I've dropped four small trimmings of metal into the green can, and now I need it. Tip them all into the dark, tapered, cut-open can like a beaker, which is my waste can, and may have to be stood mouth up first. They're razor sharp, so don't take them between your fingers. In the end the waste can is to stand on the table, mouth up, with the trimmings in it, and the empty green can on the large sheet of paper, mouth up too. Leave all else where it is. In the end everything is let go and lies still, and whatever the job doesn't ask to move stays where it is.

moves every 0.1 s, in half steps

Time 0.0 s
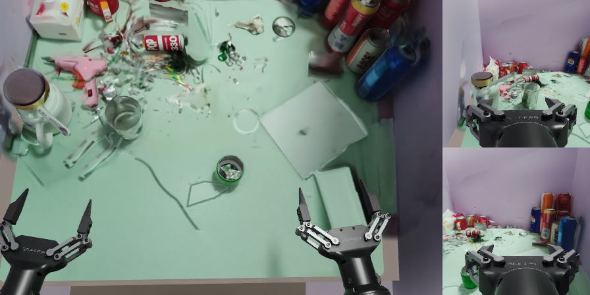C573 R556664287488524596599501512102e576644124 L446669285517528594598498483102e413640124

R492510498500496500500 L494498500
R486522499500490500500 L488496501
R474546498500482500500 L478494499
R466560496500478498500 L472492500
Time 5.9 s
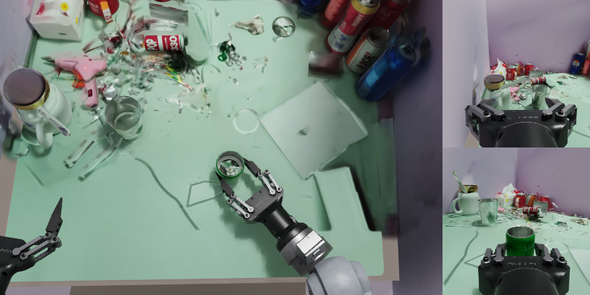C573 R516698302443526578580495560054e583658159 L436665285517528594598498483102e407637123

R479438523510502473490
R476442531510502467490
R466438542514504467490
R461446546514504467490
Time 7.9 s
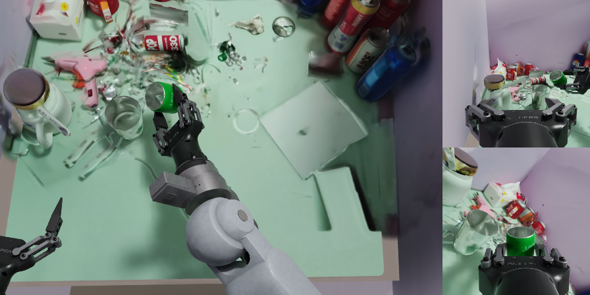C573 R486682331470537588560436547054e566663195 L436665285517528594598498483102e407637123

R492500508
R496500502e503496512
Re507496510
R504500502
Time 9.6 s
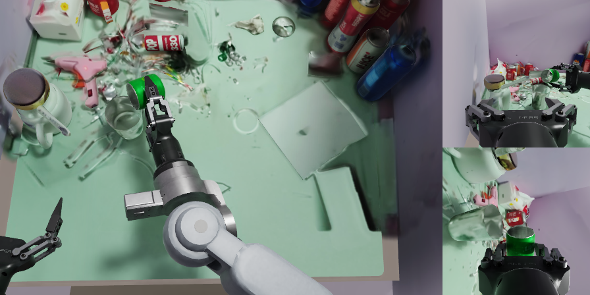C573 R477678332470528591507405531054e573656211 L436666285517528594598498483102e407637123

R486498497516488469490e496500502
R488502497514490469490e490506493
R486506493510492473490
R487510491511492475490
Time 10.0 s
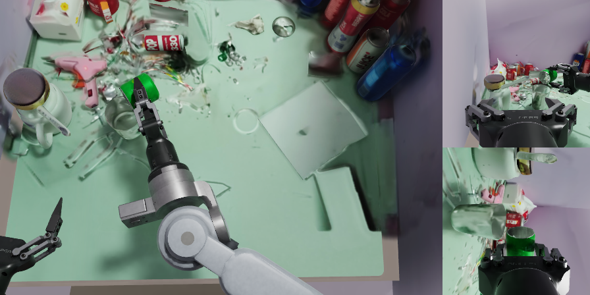C573 R474677332469524592484403520054e572656212 L436666285517528594598498483102e407637123

R490502497513492475490e494504494
R492502498513492475490e487510485
R492508492511494477490
R491512490511494477490
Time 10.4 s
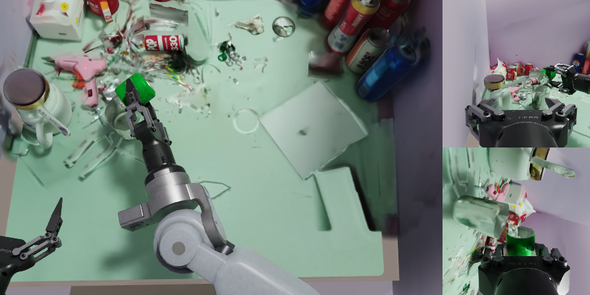C573 R472677331468520592465407508054e572656212 L436666285517528594598498483102e407637123

R490506493511494475490e492504494
R492502496513494475490e487508489
R489508491511494479490
R491514488511496475490
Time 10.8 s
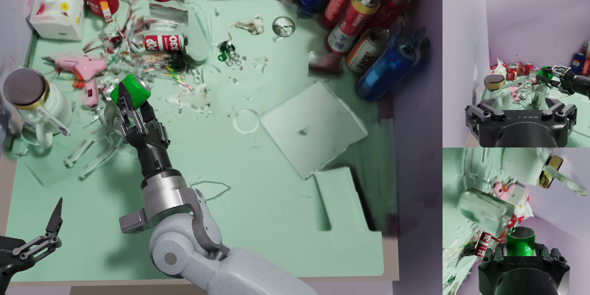C573 R470677330467517593449414498054e571656212 L436666285517528594598498483102e407637123

R489508491512494473490
R490500495514494471490e494504496
R492502494516494467490e492506492
R491510490514496471490
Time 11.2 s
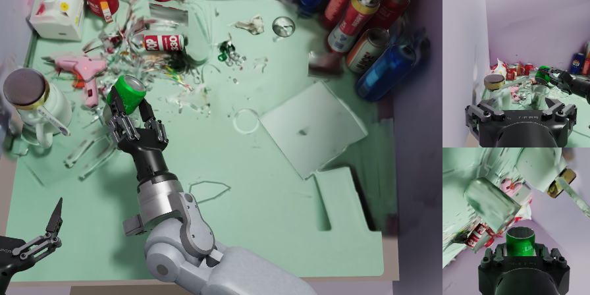C573 R468676329467513594431429485054e570656213 L436666285517528594598498483102e407637123

R489512489514494469490
R490506493514494467490
R494500496516494469490e498498506
R494504494514496473490e498500500
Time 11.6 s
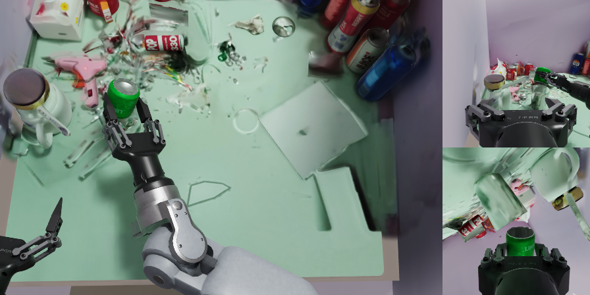C573 R466676328466509593418449475054e571655216 L436666285517528594598498483102e407637123

R498510494509498479490
R494510492503498490490
hold
hold
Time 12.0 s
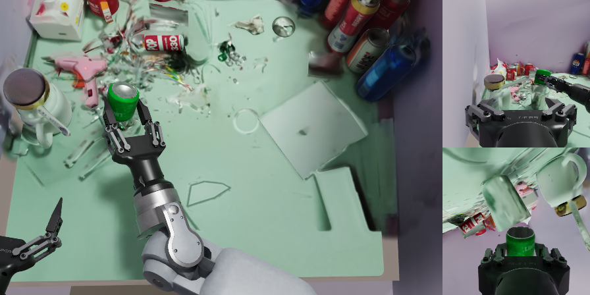C573 R466677327465508593415455473054e570655216 L436666285517528594598498483102e407637123

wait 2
R500482500495502516490
R500464500488502531490
R500460498486502537490
R502468496486504537490
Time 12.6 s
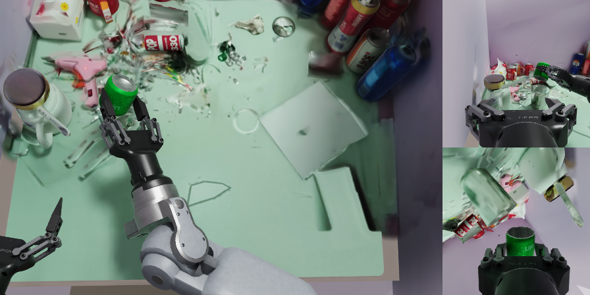C573 R466670328465509593426436478054e570656213 L436666285517528594598498483102e407637123

R502488496481506553490e477528449
R498496496474506572490e464536432
R506510496470508576490
R508504500472508574490
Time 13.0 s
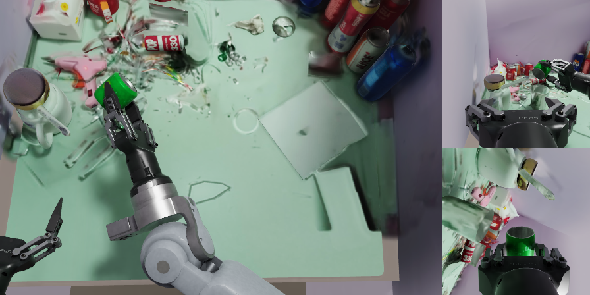C573 R465668327464508593461408492054e565661204 L436666285517528594598498483102e407637123

R506506498472508574490
R506504498472508574490
R520508497477508557490
R538508498482510541490
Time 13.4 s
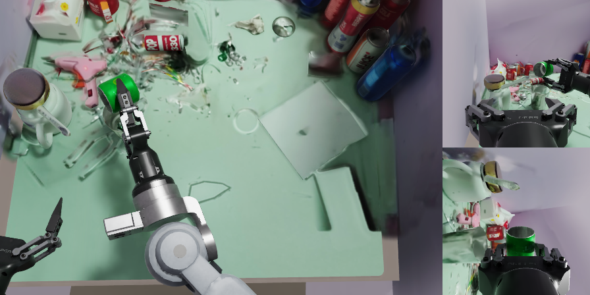C573 R468669328466508594514402513054e557664192 L436666285517528594598498483102e407637123

R558512499486512529490e516504473
R568510498487512525490e531502480
R570510500489512519490
R570508498491512519490
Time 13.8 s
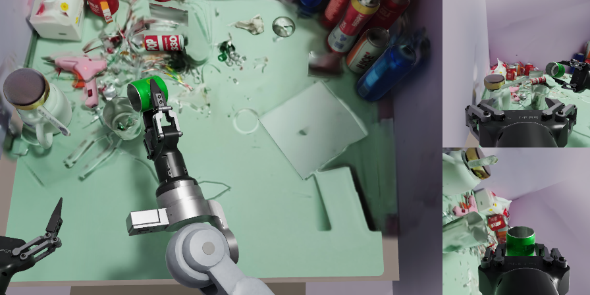C573 R481670328472511595532407520054e560665187 L436666285517528594598498483102e407637123

R574508498491514521490
R578512499491514521490e527500474
R574512498491514521490e531498480
R578512499491514521490
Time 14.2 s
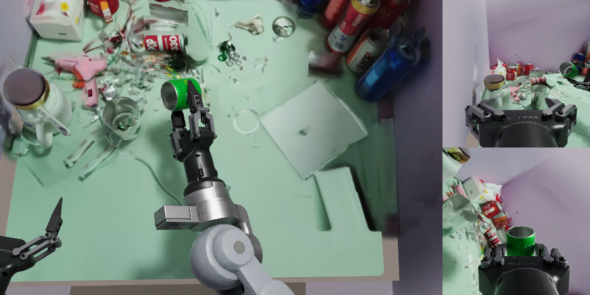C573 R496672329480513597548415522054e564665182 L436666285517528594598498483102e407637123

R574510498491514521490
R576510498493514520490
R576510498493514522490e521498477
R576514498493514520490e527496480
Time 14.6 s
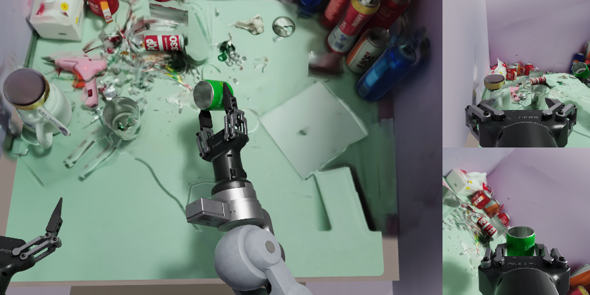C573 R511673329487516598564426521054e566665177 L436666285517528594598498483102e407637123

R574518496493512520490
R572526494494512526490
R564524494495512522490
R562528492495512522490e521496483
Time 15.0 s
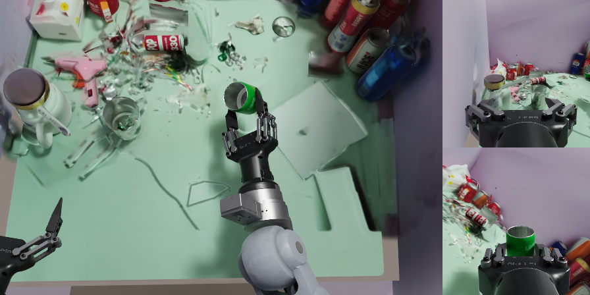C573 R524677329492518598577439517054e567664172 L436666285517528594598498483102e407637123

R564534490496512526490e527494484
R556532493495510518490
R556532491495510520490
R564532490498512526490e517494481
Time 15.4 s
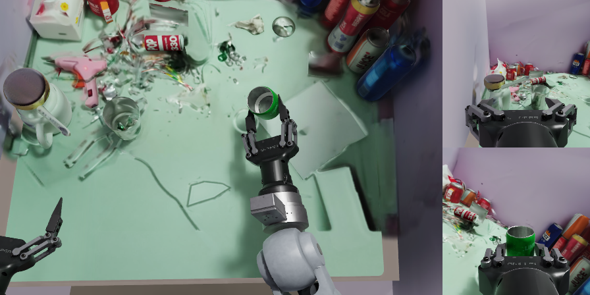C573 R535682328496519598588455512054e570664170 L436666285517528594598498483102e407637123

R558534491495512520490e525494488
R558534493495510520490
R564532492498512526490
R560534490497512520490
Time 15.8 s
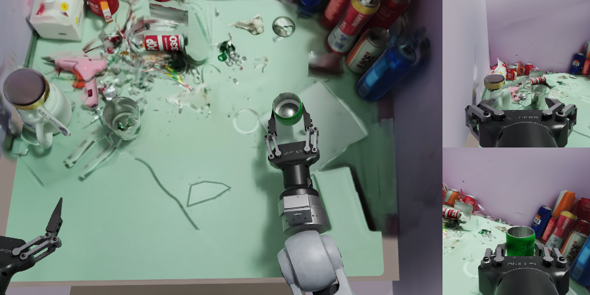C573 R546687327500520598595469507054e572663167 L436666285517528594598498483102e407637123

R555534489497512522490e519494489
R560534490498512526490e523492491
R558532491497510518490
R546530491497510520490
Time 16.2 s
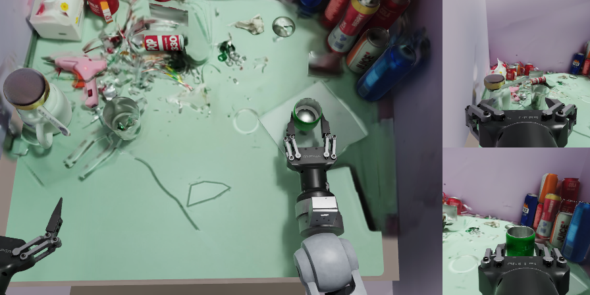C573 R557693326504522598599487499054e575662166 L436666285517528594598498483102e407637123

R540530492499510520490
R536528492499508518490e516496495
R529526490497506514490e524494499
R518514495
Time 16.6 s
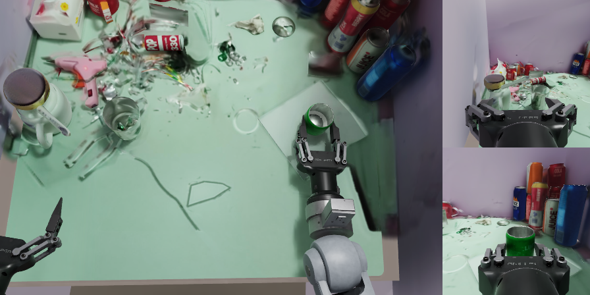C573 R563697326506523597600499494054e576662165 L436666285517528594598498483102e407637123

R506512498
R506516498
R504518498
R504514498e518496507
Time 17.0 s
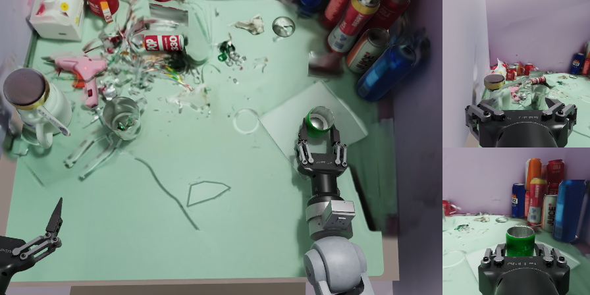C573 R564700325507524597600500493054e577662165 L436666285517528594598498483102e407637123

R502510500e521494509
R504510502
R502510500
R502506500
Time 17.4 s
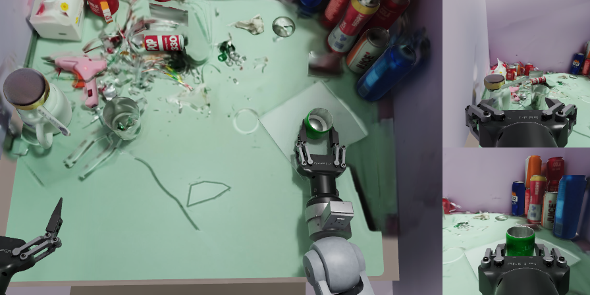C573 R565702325507524597600499493054e579661166 L436666285517528594598498483102e407637123

hold
hold
hold
R500502500500502500535
R500502500500502500535
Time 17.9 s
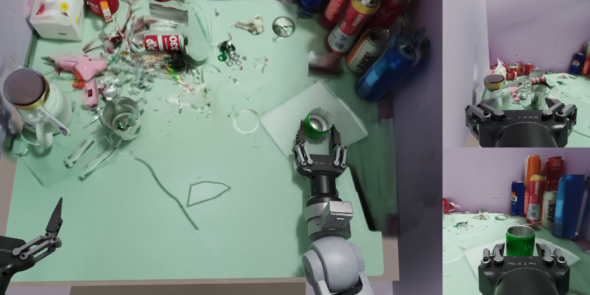C573 R565702325507524597600499493061e578661166 L436666285517528594598498483102e407637123

R500500500500500502526
R502498500500500500508
hold
hold
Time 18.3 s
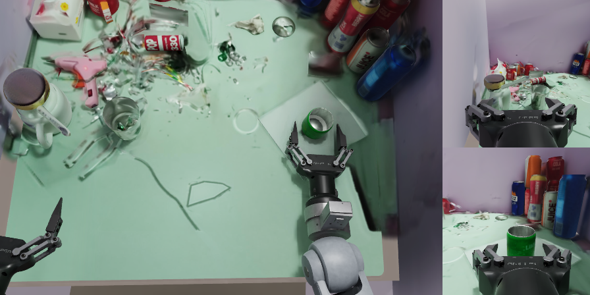C573 R565702325507524597600499493087e578661166 L436666285517528594598498483102e407637123

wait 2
R500498496
R499496490
R498478462
R496464434
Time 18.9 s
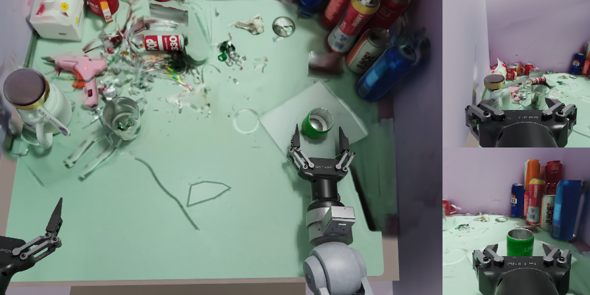C573 R565699321507523597600499493087e580660162 L436666285517528594598498483102e407637123

R494438428
R494418434
R495428452
R494448466
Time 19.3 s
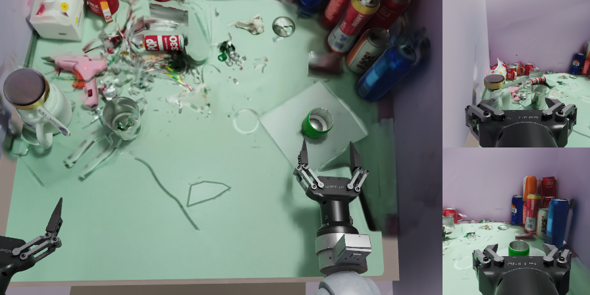C573 R564685310507523597600499493087e583656151 L436666285517528594598498483102e407637123

R497480480
R498496492
R500506496
R500506496
R500506496
R500506496
R500506496
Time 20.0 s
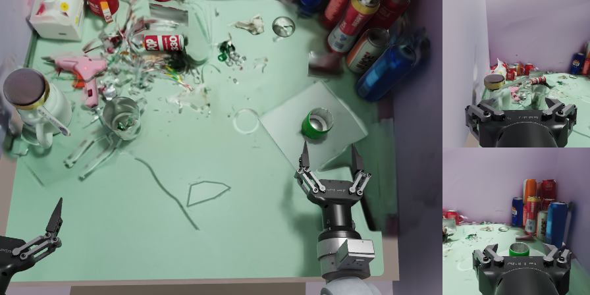C573 R564683309507523597600499493087e584655149 L436666285517528594598498483102e407637123

R500504498
hold
hold
hold
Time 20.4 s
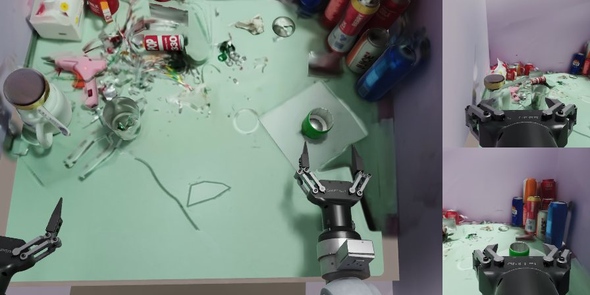C573 R564683308507523597600499493087e584655149 L436666285517528594598498483102e407637123

hold
hold
hold
hold
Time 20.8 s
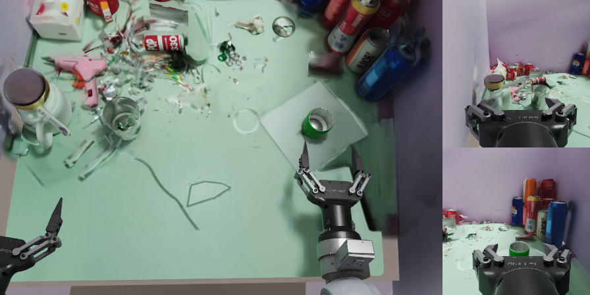C573 R564683308507524597600499493087e584655149 L436666285517528594598498483102e407637123

hold
hold
hold
hold
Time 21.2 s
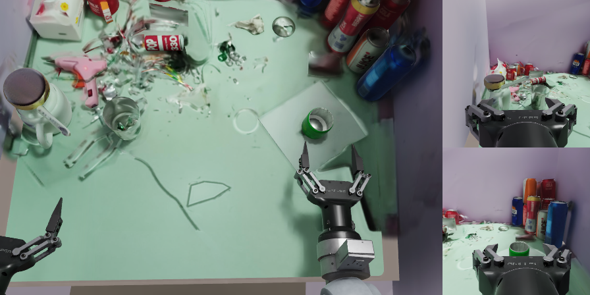C573 R564683308507524597600499493087e584655149 L436666285517528594598498483102e407637123

done
